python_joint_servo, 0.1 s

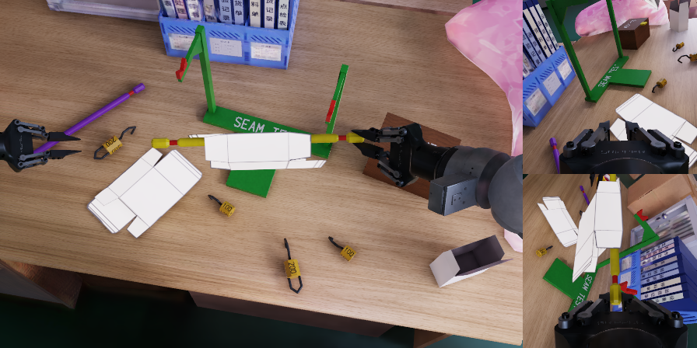R joints 57 33 -92 109 39 0 -31, 522 -64 337, 42 71 -57, 68 17 71, 15. L joints 65 -11 -19 -68 -47 -18 73, 483 440 163, 42 -75 -50, -91 -36 -23, 22. Camera 92 -6 1163, 38 8 -92, 21 -98 0
right.servo_j([0.994, 0.574, -1.602, 1.906, 0.680, -0.002, -0.534])
right.gripper.move(0.015)
left.servo_j([1.129, -0.188, -0.331, -1.195, -0.828, -0.309, 1.271])
left.gripper.move(0.022)

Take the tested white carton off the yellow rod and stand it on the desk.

right.gripper.move(0.000)
left.servo_j([1.104, -0.327, -0.285, -1.277, -0.991, -0.405, 1.306])
left.gripper.move(0.021)
